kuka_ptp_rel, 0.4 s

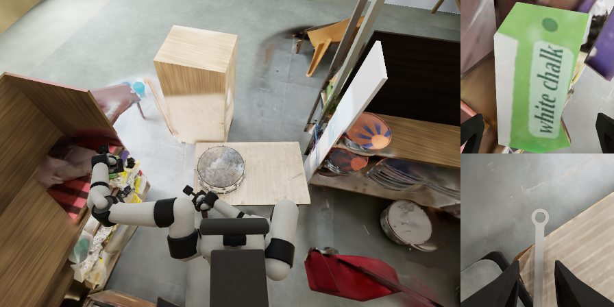R joints 6 0 -58 -93 -5 62 0, 307 189 22, 26 41 -87, 84 -54 -1, 28. L joints -35 73 -34 -70 73 48 0, 411 608 216, 33 26 -91, 29 -94 -16, 89. Camera -158 27 1344, 51 -2 -86, -1 -100 2

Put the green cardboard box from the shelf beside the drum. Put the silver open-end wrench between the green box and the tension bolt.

R: PTP_REL {A1 1.93, A2 0.39, A3 0.95, A4 -0.09, A5 -3.71, A6 -0.98, A7 -2.34}
R: GRIP(27.1)
L: PTP_REL {A1 1.05, A2 -2.96, A3 1.56, A4 3.58, A5 -3.89, A6 -0.81, A7 -1.97}
L: GRIP(90.0)
